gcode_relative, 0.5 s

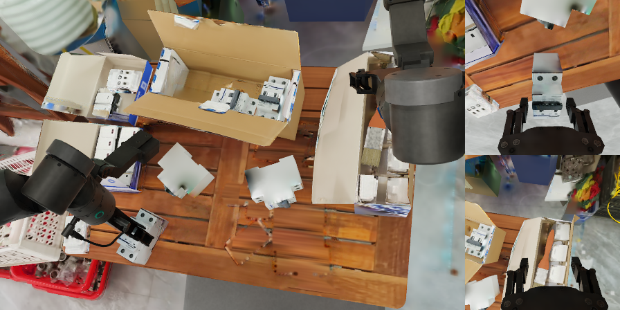R 427 -227 225, 57 5 -82, 8 -100 0, 61. L 220 199 76, -13 7 -99, -43 -90 0, 54. Camera 126 -187 839, 28 26 -92, 6 -97 -25

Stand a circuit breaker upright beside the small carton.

T1 G91 G1 X0.0 Y0.0 Z0.0 A0.0 B0.0 C0.0 S60.3
T2 G91 G1 X0.2 Y-0.5 Z40.4 A-1.2 B-1.2 C-7.1 S56.9
